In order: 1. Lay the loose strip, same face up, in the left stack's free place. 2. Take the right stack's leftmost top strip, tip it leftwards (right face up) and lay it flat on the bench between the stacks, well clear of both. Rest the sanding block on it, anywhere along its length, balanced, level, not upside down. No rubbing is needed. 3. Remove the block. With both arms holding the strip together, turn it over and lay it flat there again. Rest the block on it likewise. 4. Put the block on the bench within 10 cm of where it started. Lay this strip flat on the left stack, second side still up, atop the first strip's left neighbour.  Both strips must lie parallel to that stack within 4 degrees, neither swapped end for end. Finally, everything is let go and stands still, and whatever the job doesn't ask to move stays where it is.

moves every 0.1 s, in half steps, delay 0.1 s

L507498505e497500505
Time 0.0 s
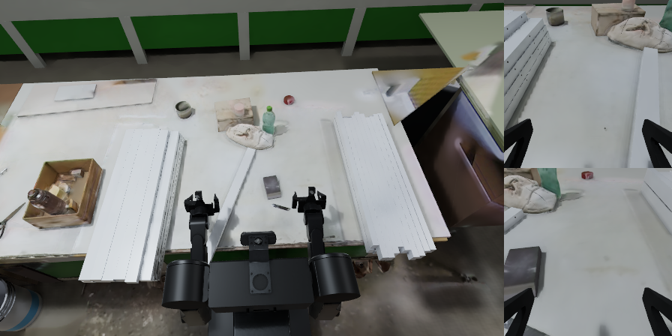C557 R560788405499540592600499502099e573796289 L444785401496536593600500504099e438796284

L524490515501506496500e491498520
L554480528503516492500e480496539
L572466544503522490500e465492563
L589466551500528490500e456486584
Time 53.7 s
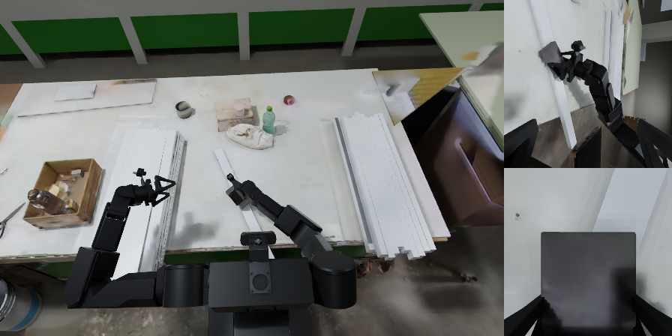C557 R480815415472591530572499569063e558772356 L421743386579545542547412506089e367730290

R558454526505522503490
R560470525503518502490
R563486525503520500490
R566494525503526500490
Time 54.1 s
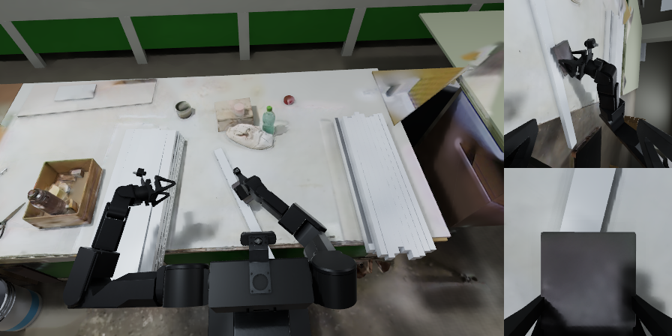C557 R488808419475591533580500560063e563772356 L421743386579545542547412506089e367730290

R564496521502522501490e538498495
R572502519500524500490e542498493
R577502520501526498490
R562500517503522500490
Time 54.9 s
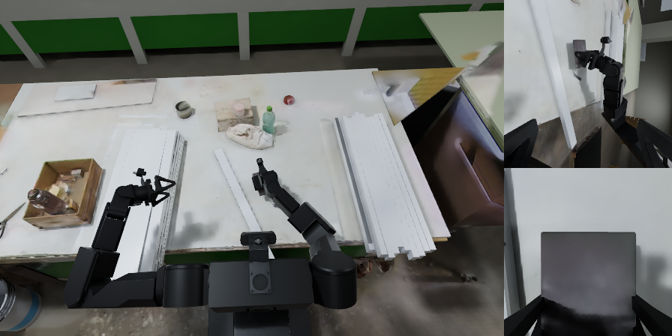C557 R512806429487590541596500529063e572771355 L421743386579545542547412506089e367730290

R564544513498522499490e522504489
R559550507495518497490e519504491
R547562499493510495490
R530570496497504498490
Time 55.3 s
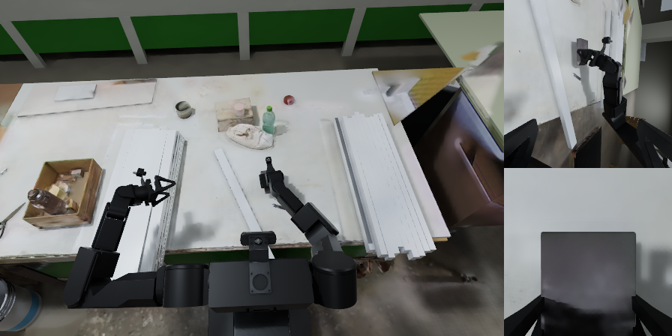C557 R520810433492589544598500518063e575771354 L421743386579545542547412506089e367730290

R518566488494502498490
R518554485491504499490
R509528491
R505516493
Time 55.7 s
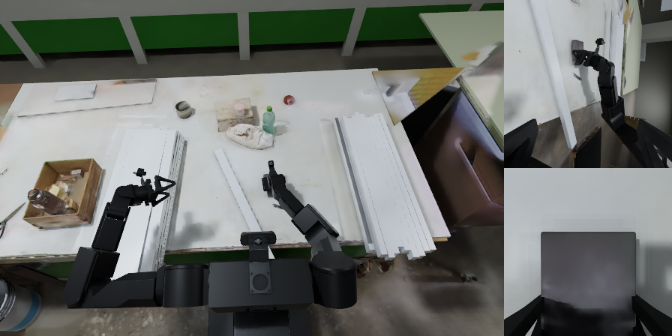C557 R523818433494590544599499517063e575773353 L421743386579545542547412506089e367730290

R503512492497502500536
R501512491497502500536
R500512493497500500531
R500512493497500500511
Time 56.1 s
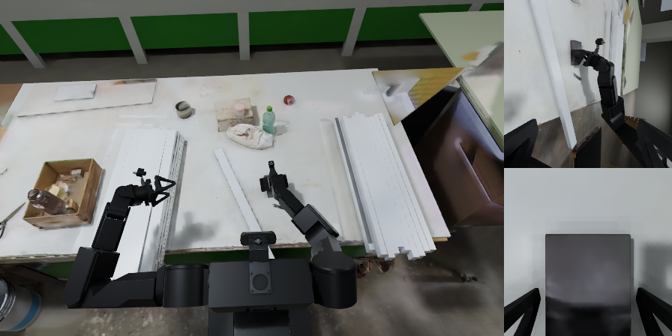C557 R524819433494590543599499517091e575773353 L421743386579545542547412506089e367730290

R501512491
R500510493
R500506497
hold
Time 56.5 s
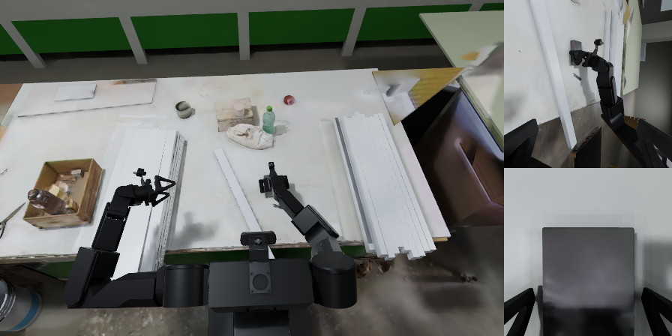C557 R524820432494590542599499516097e575773352 L421743386579545542547412506089e367730290

R501478498
R501456498
R502426487
R504404473509498501500
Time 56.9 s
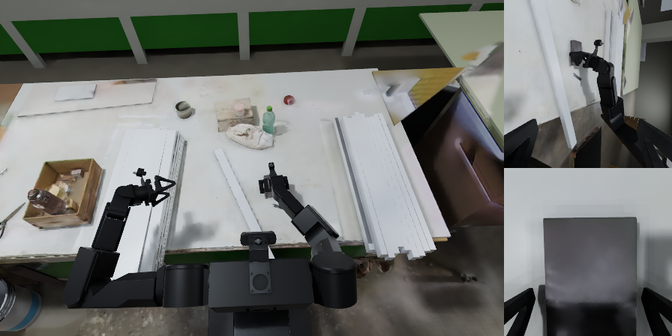C557 R523818430494592538599500515097e575773352 L421743386579545542547412506089e367730290

R512414476513496499500
R508438479510496500500
R503472482504496498500
R503486492504496498500
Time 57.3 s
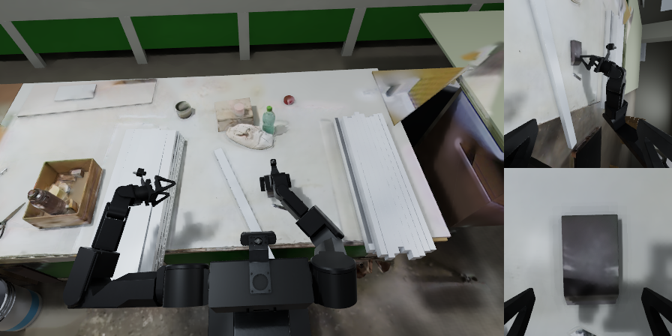C557 R524805426492591541599502515097e580772351 L421743386579545542547412506089e367730290

R507494497
R508494499
R508494499
R508494499
R506496499
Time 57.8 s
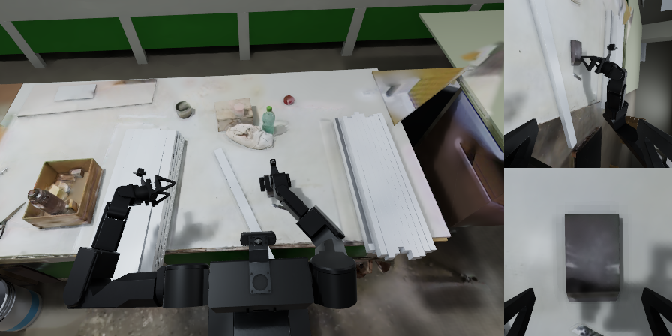C557 R524804425492591541599501515097e580772351 L421743386579545542547412506089e367730290

hold
hold
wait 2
R491498499500498500500e499496504
R461490497502494504500e493486517
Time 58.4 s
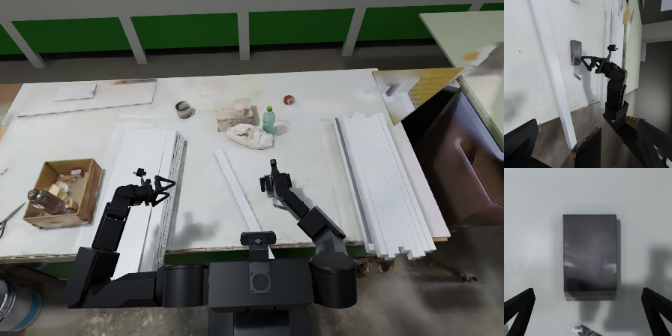C557 R524804425493591542599500516097e581772351 L421743386579545542547412506089e367730290

R421476493502486511500e483472537
R386458488502480514500e472454556
R373448482504478512500e463440569
R364460463499474509500e454432573
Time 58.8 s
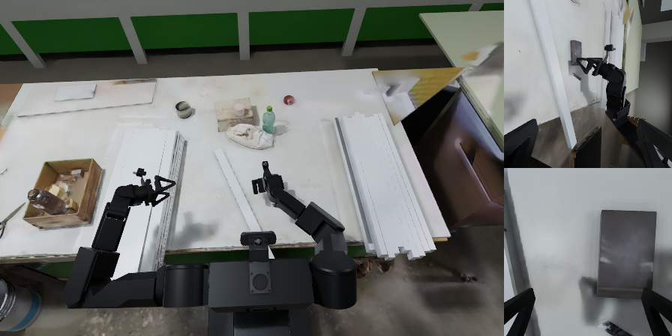C557 R511803421485591539597507523097e579766357 L421743386579545542547412506089e367730290

R376474447495474504500e449428569
R403486444495478497500e449422565
R435496447495482489500e452422557
R459502451495484482500e454426548
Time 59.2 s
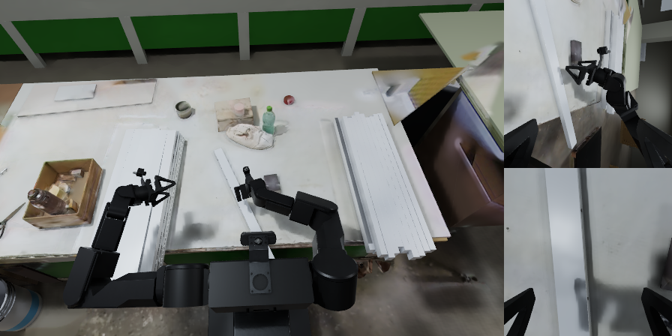C557 R493801412478592532594511534097e572755369 L421743386579545542547412506089e367730290

R477506459497488483500e459436537
R488504472498492486500e468448529
R493496485500496490500e477466518
R488490496e486480510
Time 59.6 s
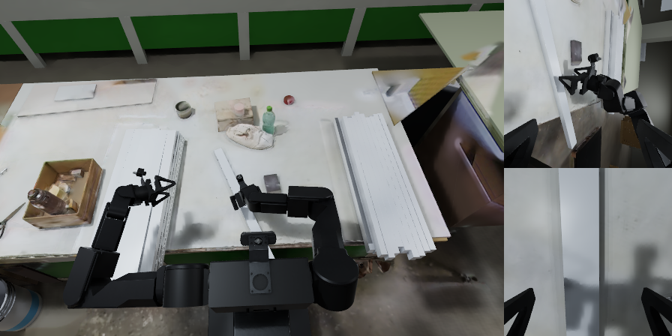C557 R491805403489596527592500539097e565743376 L421743386579545542547412506089e367730290

R482488497
R484486498
R484486501
R484486501
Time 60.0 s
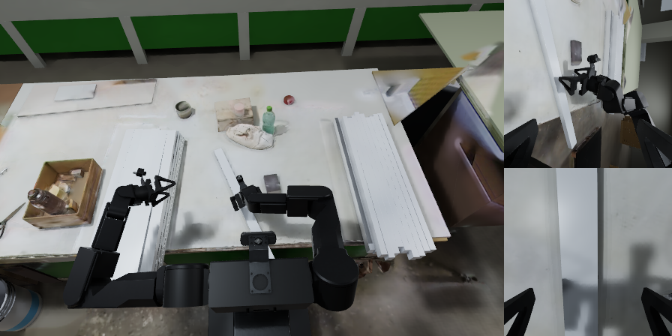C557 R491805402490596527592499539097e564742377 L421743386579545542547412506089e367730290

R487490501
R493496500
hold
hold
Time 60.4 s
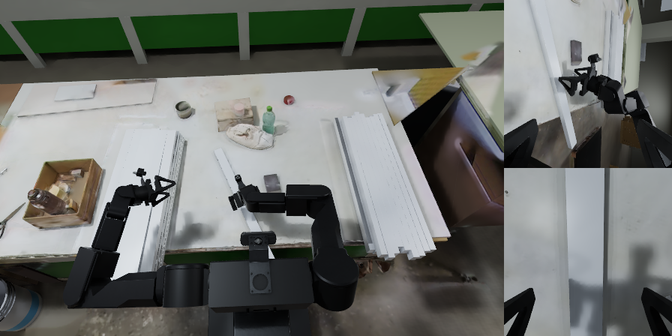C557 R489804402489596527592500540097e563741377 L421743386579545542547412506089e367730290

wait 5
R499514504
R496526509
R494552513498500499484 Le511536505
R496576517497504498484 Le515550506
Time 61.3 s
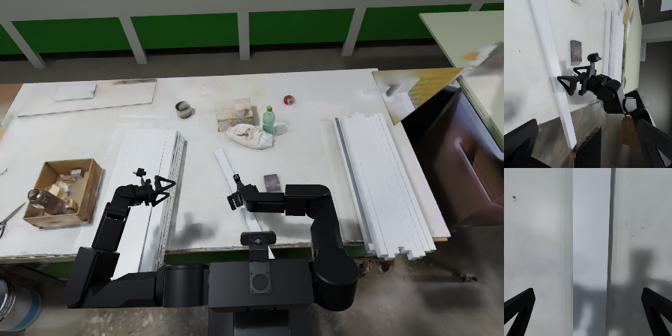C557 R486804403486595529590500543093e562741377 L420744386579546541548412507089e367731290

R504584515495506497483 L508492503503500495500
R504576515495506497493 L501496498
R508554513497506498500 L497498498e517542507
R509538509497506498500 Le522556511
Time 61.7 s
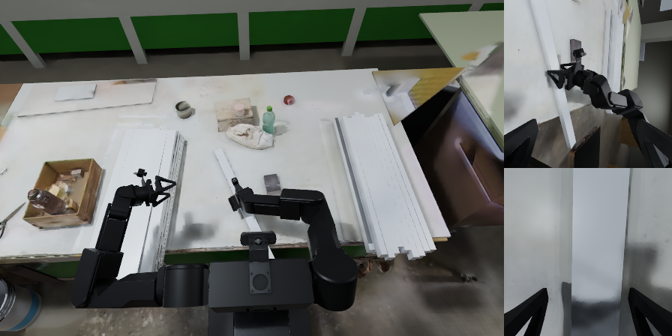C557 R484817406487595528590500543073e558747375 L421745386579546541548412508089e369737291

R508524503497506498492 L508490506506500495500
R506516502498504499492
R504514498 L496502499
R507514497 L497502498
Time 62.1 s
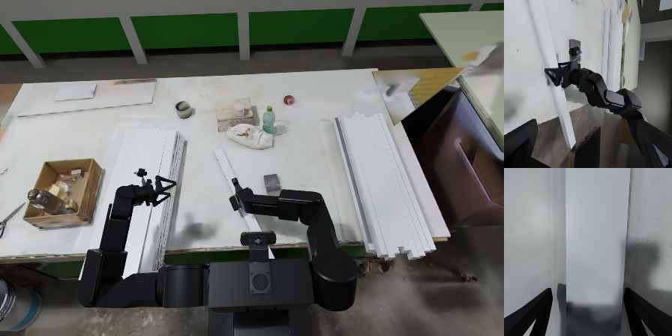C557 R484819407488595528591499542065e557748374 L422744386580544541546411506089e371742292

R508514496
R508514496
R507510497498504499494
R506504502498502499493
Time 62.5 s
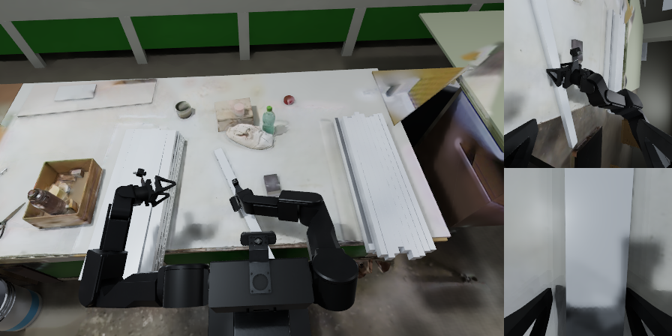C557 R485820407488595528591500542065e557749374 L421744386579546541547412507089e371742292

R502500504
R502500504
hold
hold
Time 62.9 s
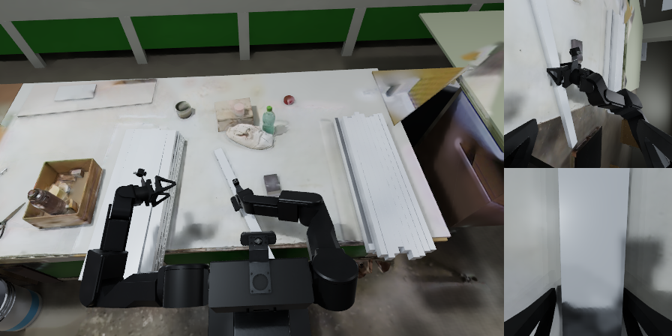C557 R485821407488595527591499541058e557749373 L421744386579545541547412507089e371743292

R502498501500500500460
R502500501500500500460
R500498500500500500460
R500498500500500500460
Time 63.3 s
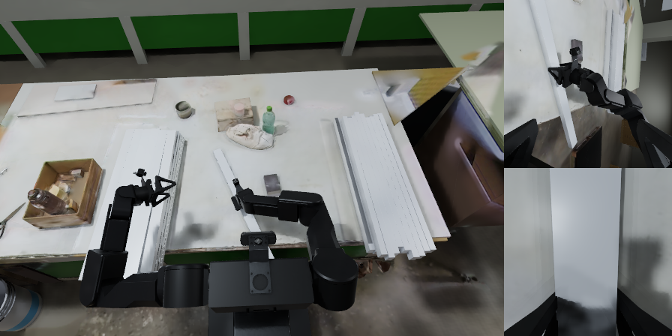C557 R485821407488595527591499541045e557749373 L421744386579545541547412506089e371743292

R500498500500500500460
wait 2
R498482499 L514504498500500493500
R500462497 L528506495502498484500
R499436502501500506490 L546512491502498477500e544586500
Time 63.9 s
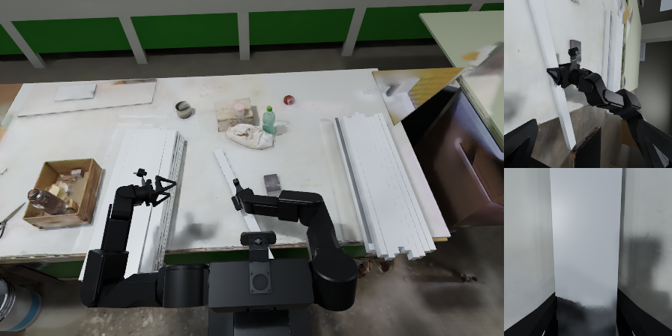C557 R486820407490596526592499540045e558749374 L422743386580543542545411506089e373746292

R491410506504498512490 L555520485501500474500e559602500
R491406513502500514490 L555514488505502472500
R492404511501502520490 L550516484501502474500
R495404507498504528490 L552516485502498472500e571584494
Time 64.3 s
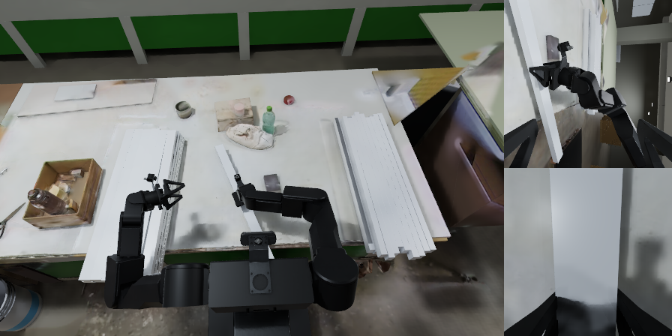C557 R486809406486596524593505538045e562744375 L432745385586527544528404503089e383762293

R499416504499504526490 L552516485501500474500e580588498
R501414508499506526490 L559516486502500470500
R495408504498506530490 L558514484504498471500
R494418505502504526490 L548514485503500475500
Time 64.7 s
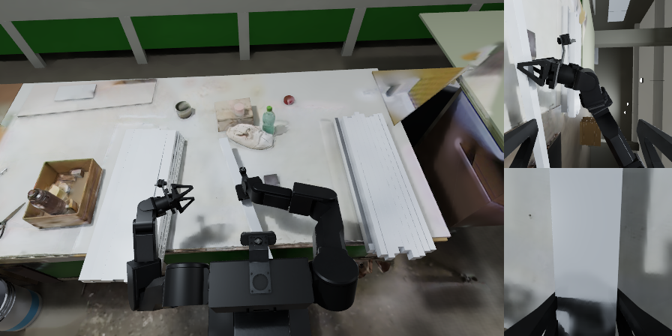C557 R488798406474594520593519532045e569743375 L441747383588512546513401501089e395775292

R497422500499504526490 L553518484501502474500e592562487
R499420494494506530490 L556518486502500470500e608564486
R502428501500506524490 L552512488502498470500
R502426501500506524490 L549520486500500476500
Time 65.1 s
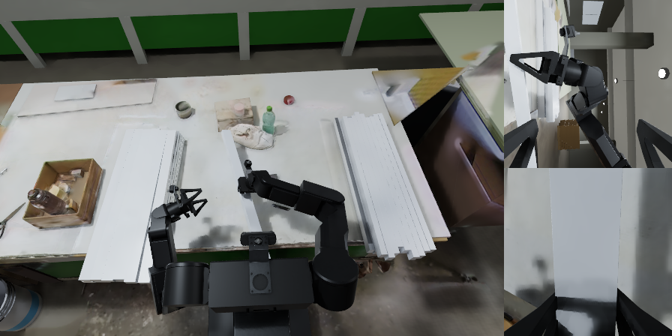C557 R488784407458589518589537525045e577744373 L453749381588490547490401497089e415789290

R499418494496506529490 L552518488504500473500
R500426497499504526490 L552520488500502473500e593532483
R504424501500504524490 L557530496498504469500e604528485
R505420496495506528490 L557530509503500465500
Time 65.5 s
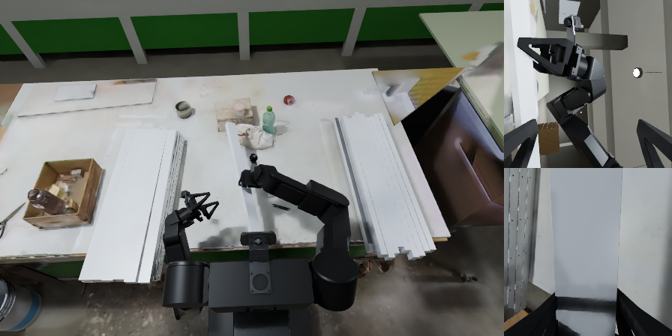C557 R489772407446582518584552518045e581746371 L463750379584473546473404492089e432795287

R504424498499506526490 L562548519497502459500
R501438498503504520490 L564556528497506459500
R499464494502500511490 L539544520496504475500
R497478493504498505490 L539542525493504475500
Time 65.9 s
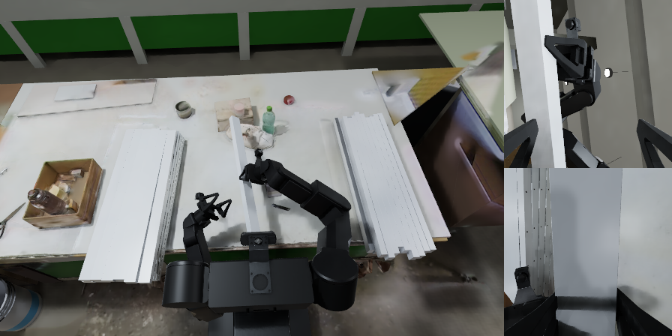C557 R490763408437575518577562512045e583747370 L472754382576453545453413487089e450798286

R498484496 L539538525500504473500e523500509
R498484496 L545540527496506470500e519500511
R498484496 L543540526495506482496
R498484496 L529528521498504482496
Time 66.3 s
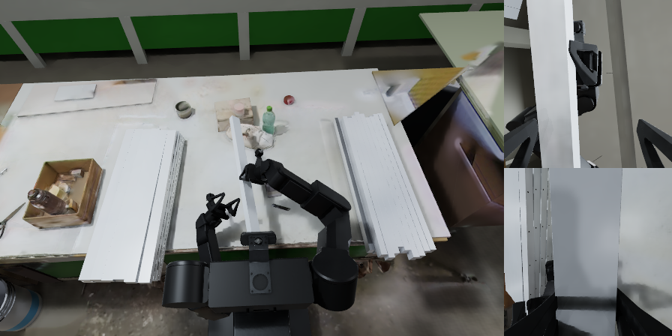C557 R490762407436575517577563512045e583748369 L478760386567440544439422487089e457798288

R498486499 L531524519498504482500
R500488500 L527524517498504486500e504500512
R502492501 L522520513496504488500e493500510
R500494503 L520520509496506495500
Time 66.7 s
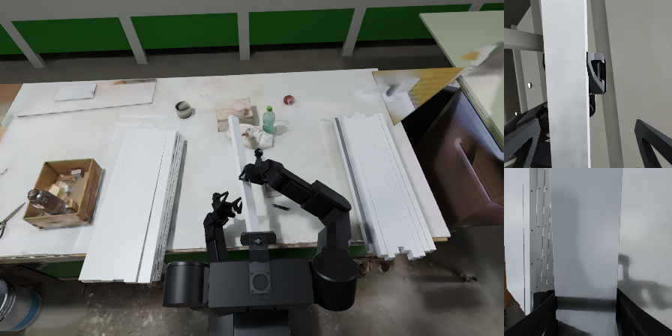C557 R489761407435574518576564513045e583748369 L483763390559432543430430486086e462798291

R500496503 L511518508499502494500
R500496503 L513516509500502493500
R500496503 L516516509497504490500
R499496502 L519514508497504490500e499500509
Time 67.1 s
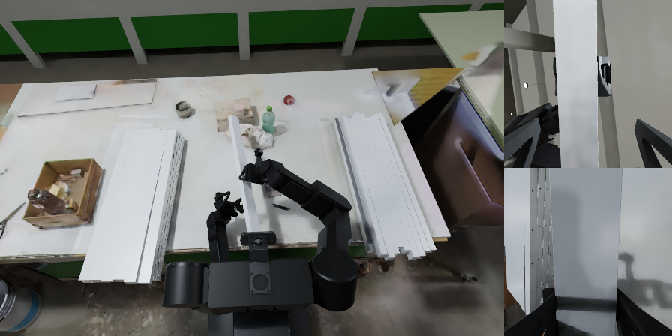C557 R490761407435574518576564514045e583748369 L484765391557430542428432485086e462798292

L514512505497502493500e494500505
L512514504
L503512502
L504510501
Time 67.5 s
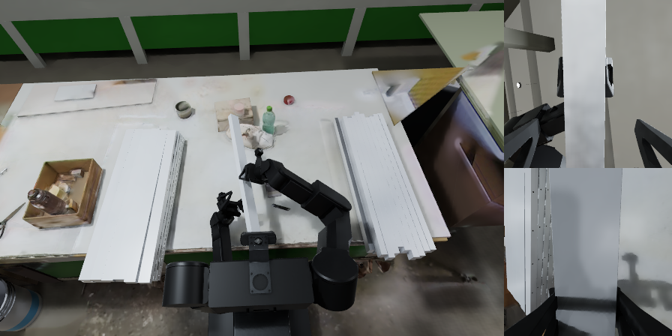C557 R490760407435574518576564514045e583747369 L486765392555427542425435486086e463798293

L504508501
L504508501
L502508501
L500506500
L500504500
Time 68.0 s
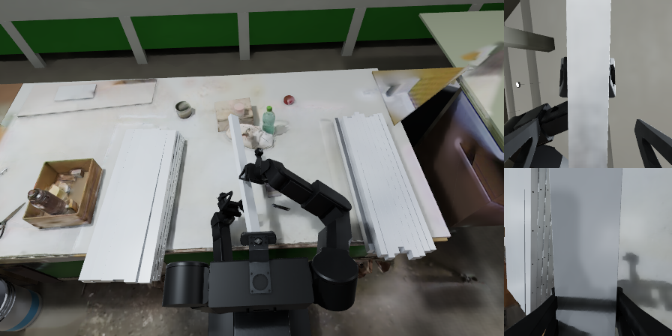C557 R490760407435574518576564514045e583747369 L487766392555428542425436487086e463798293

hold
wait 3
L505490506500500500493
L514478512500500500493
L525462517503502500489
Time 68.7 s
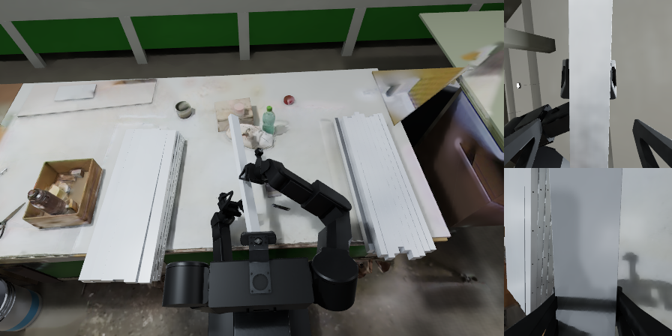C557 R490760407435574518576564514045e583747369 L487766393554428543425435487080e463798294

L531450519504502501493
L528452512
L521460505506500499500
L513476502504500498489
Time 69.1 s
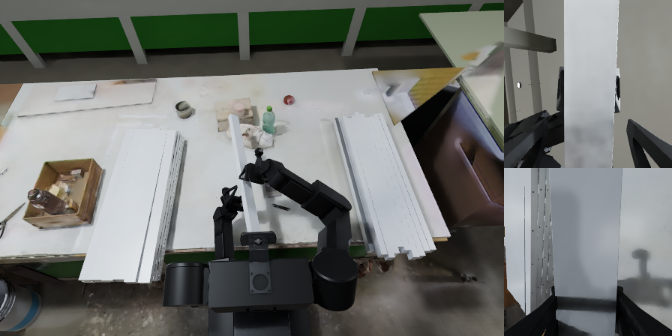C557 R490760407435574518576564514045e583747369 L491761397555429543425435488071e463797297

L508484499504500498489
L508486499504500498495
L508486499
L507488500
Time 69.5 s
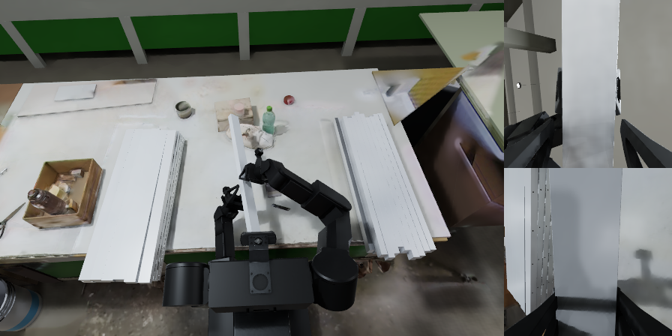C557 R490760407435574518576564514045e583747369 L491760397555428543425435488060e464797298

L507488500e500500503
L506490499502500501460
L502496497502500501460
L496496499502500501460
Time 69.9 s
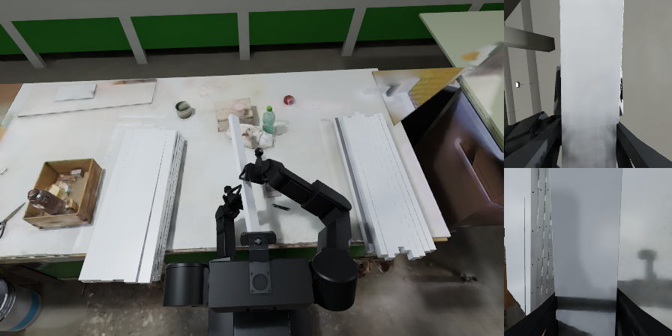C557 R490760407435574518576564514045e583747369 L493759397555428542425436487046e465797298

L496498499500500500460
L496498499500498500460
hold
R504500501497502510490 L501498498499500512490
R507500500495502524490 L504500498497502522490
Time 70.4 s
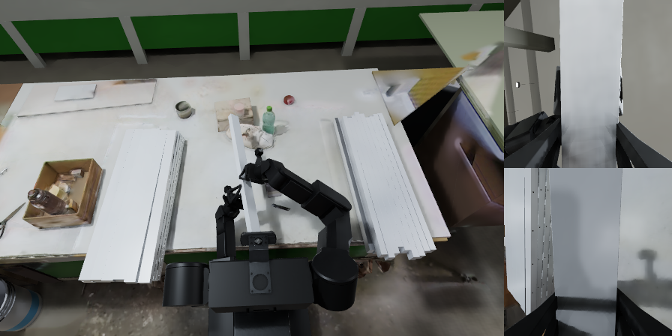C557 R490760407435574518576564514045e583747369 L493759397555428542425436487045e465797298

R511504498494504530490 L508504496496506529490
R517508497492506529490 L512506496494506530490
R515502496492506531490 L512502496495504531490
R515502496494506533490 L512502494496506534490
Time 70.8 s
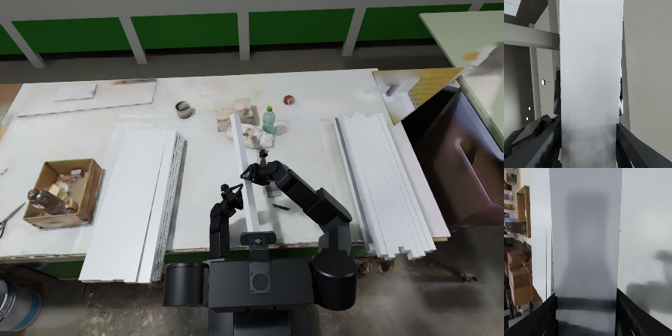C557 R491760407421559517561579510045e586758361 L494758397569442544439421491045e456797299

R515504496495504535490 L513502495496506534490
R513502495495504535490 L512500494497506535490
R514504498493506534490 L512504496495506535490e431490522
R513506499493506537490 L510504497495504538490e428488525
